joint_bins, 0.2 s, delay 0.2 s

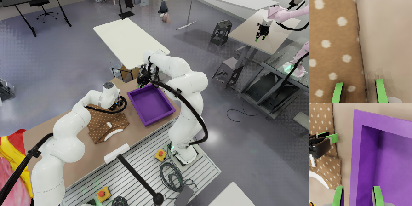R joints -3 4 -11 -119 44 105 -30, 535 -370 161, 0 67 -75, -1 -75 -67, 35. L joints -32 45 -19 -74 21 120 -55, 538 -128 17, 9 0 -100, 0 -100 0, 35. Camera -212 -10 1081, 47 -33 -82, -57 -82 0

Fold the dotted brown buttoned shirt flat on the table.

128 128 128 128 128 128 128 101 128 127 128 130 127 125 129 92
